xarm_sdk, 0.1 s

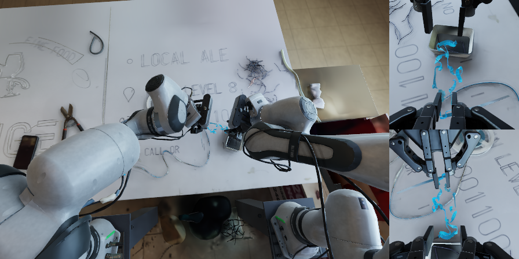R 402 -172 163, 18 43 -89, 92 -39 0, 42. L 428 -73 128, -13 -46 -88, -96 28 0, 19. Camera 169 -7 930, 29 -2 -96, -8 -100 0
right.set_servo_cartesian([402.4, -171.8, 163.3, 179.9, -27.7, 67.2])
right.set_gripper_position(400)
left.set_servo_cartesian([428.1, -72.7, 128.3, -180.0, -28.5, -106.0])
left.set_gripper_position(184)

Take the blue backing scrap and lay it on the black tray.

right.set_servo_cartesian([402.6, -171.7, 163.6, 179.8, -27.7, 67.2])
left.set_servo_cartesian([426.1, -72.1, 126.5, -179.9, -28.2, -106.2])
left.set_gripper_position(0)
